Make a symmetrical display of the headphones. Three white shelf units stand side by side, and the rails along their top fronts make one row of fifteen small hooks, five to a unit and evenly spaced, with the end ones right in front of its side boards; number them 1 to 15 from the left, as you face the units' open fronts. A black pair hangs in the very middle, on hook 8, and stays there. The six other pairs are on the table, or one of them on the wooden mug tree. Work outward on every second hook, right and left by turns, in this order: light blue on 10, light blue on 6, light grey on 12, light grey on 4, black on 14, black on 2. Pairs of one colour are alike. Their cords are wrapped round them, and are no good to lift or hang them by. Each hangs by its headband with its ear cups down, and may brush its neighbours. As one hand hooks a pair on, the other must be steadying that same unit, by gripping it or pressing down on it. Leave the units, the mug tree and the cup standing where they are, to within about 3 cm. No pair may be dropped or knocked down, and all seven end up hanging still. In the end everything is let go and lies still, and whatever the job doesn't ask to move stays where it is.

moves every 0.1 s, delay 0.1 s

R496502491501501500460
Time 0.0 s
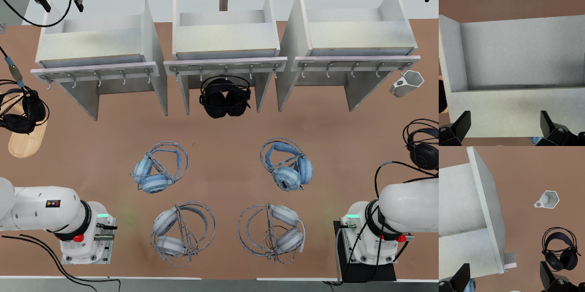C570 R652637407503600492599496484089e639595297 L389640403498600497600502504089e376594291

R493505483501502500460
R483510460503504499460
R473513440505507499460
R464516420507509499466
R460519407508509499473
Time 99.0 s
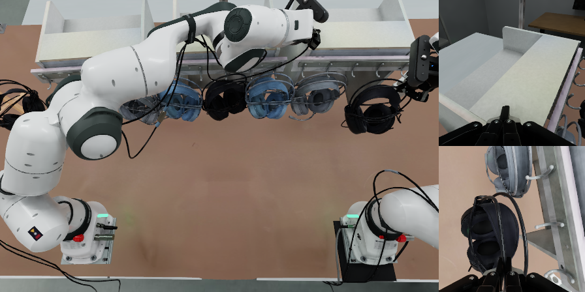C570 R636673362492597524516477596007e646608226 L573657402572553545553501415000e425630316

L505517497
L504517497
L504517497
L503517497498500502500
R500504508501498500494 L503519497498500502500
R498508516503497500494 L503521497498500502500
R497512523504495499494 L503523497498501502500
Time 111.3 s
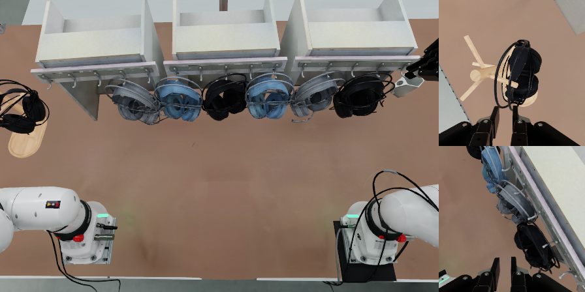C570 R621643355472595516542497591019e647606228 L302674363483598510587520456021e364596247

L489548506
L487541507
L486532508
L487522508
L487516508500501503500
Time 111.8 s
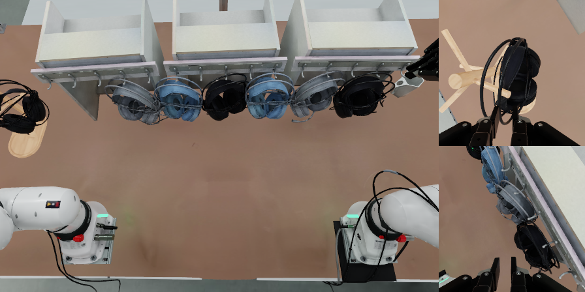C570 R621643355472595516542497591019e647606228 L302688363485598511588519456021e364595249

L487514507500501503500
L487515506
L488517505
L488519505
L489516505499501502500
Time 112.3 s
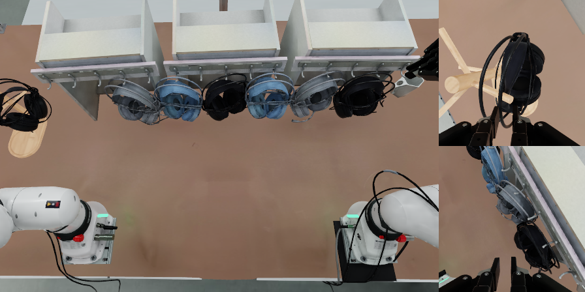C570 R621643355472595516542497591019e647606228 L301691364484598512588519456021e363595251

L490512505499501502500
L491508505499501503500
L491505505
L492504505
L492504504
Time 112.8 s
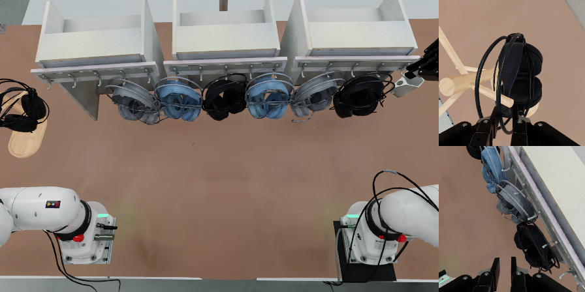C570 R621643355472595516542497591019e647606228 L300694364484598512588519456021e363594254

L493503502499501502479
L494501501499501502479
L496499501500501501480
L498497501500500500493
L500497501500500500493
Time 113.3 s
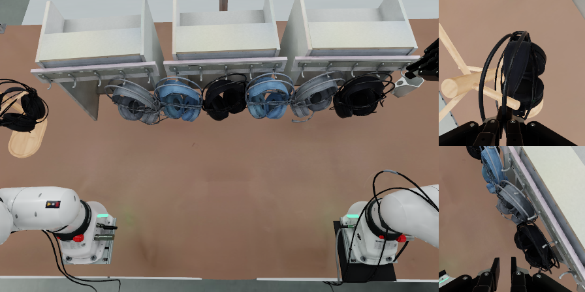C570 R621643355472595516542497591019e647606228 L298696365482598511587521455007e363594255

L501497501500500500493
L501497501
L501497501
L501497501
L501497501
L500498500
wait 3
R491500502501500500482 L500497499499500498493
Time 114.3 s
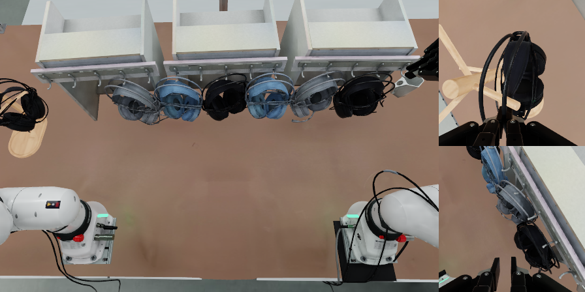C570 R621643355472595516542497591019e647606228 L298695365482598511587521455007e362594255

R482500504501500501482 L501495500498500497493
R458500510502500503482 L501494500497500495493
R436500514502501506500 L501494502497500494493
R419502519502501508500 L504494502498500494493
R412504522501501508500 L506496502498500494493
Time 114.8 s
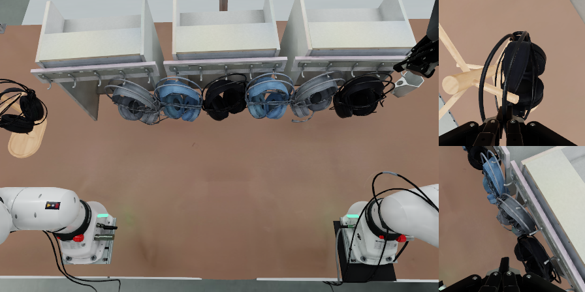C570 R610641357468593520541495591000e647606229 L298693364485599508587517454007e362594256

R410505525500501508500 L510497501499500494493
R410505527499501508500 L512498499499500494493
R410505528499501509500 L514498496499500494493
R409503529499500509500 L517498495499500494493
R409501529499500509500 L520496493500500494493
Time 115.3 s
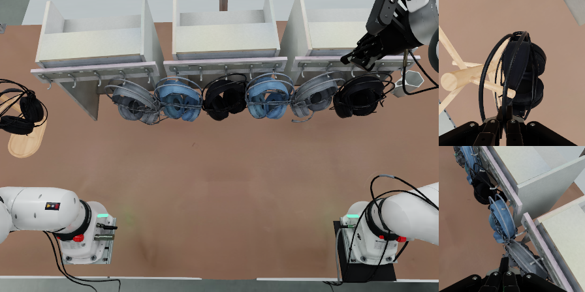C570 R576641363459588525541494591000e646601236 L299692362488599504588513454007e361594256

R408501529499500509500 L523493492501500495493
R407501530499501509500 L526491490502501495493
R406502530499501509500 L528489488503500496493
R406502530499500509500 L529489486503500496493
R405503531499500510500 L530490484504499496493
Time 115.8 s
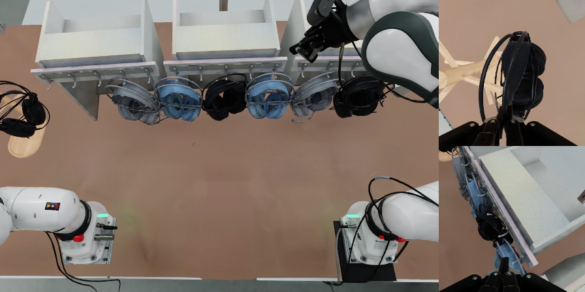C570 R543640371451582529542494591001e640595251 L302690360490599502588510453007e362594254

R405503531498500510500 L531491481504499497493
R405504531498500510500 L532491478504498498493
R406504531498500510500 L539485470504498499493
R408504532499500509500 L545478463504498500493
R409504532499500509500 L554473454505505502493
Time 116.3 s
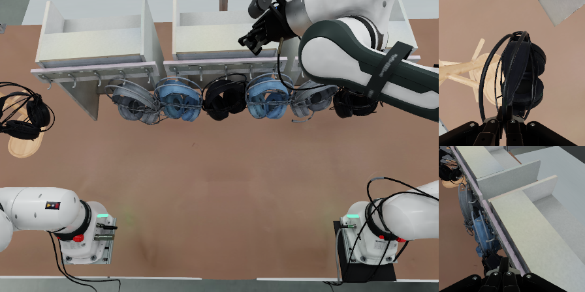C570 R509639377441575531542495591000e629593270 L310685355492600502587508452007e363598243

R409504531499500509500 L560471446506512505493
R410503531499500510500 L565476448507522508493
R411503531499500510500 L568482452508530510493
R411503530499500511500 L572491468508536512493
R412503530499501511500 L575497482508539513493
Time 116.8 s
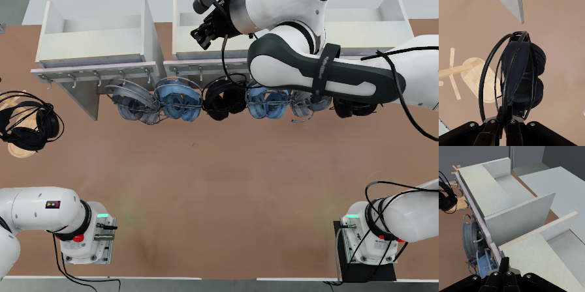C570 R477638381433567533541495591001e617597292 L331674340487599507574514434007e367610220

R413503531500501511500 L582499489506537513493
R414504532500501510500 L586499490504534512493
R420509533500501509500 L578502503503526509493
R426514534500501509500 L568505517502519506493
R441524535500502507500 L547509528501510502493
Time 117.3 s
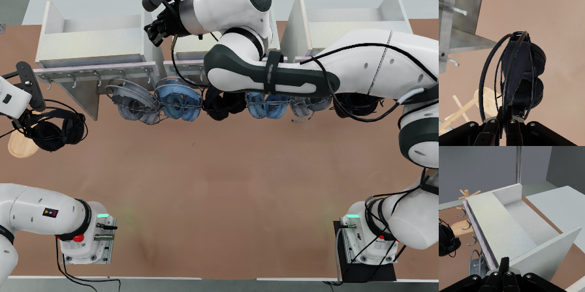C570 R447636383425557534540498592001e599610307 L360670338477595520537527411007e360624207

R455532536500503505500 L532512536500504500493
R468538535500503503500 L520513533
R477540534499503502500 L515511528498498498493
R487537530499503501500 L511506519499497498493
R495533527499503501500 L509503512500497498493
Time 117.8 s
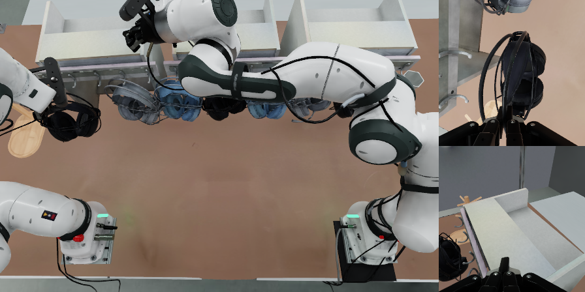C570 R431646387423554534539499592001e585625313 L369673347476595522528528408007e358617214

R500527524499503501500 L507502507501497498493
R503523522499503500500 L507502504501498498493
R505521520 L507503504501498498493
R505521519 L507503503501498498493
R505521519 L506503503
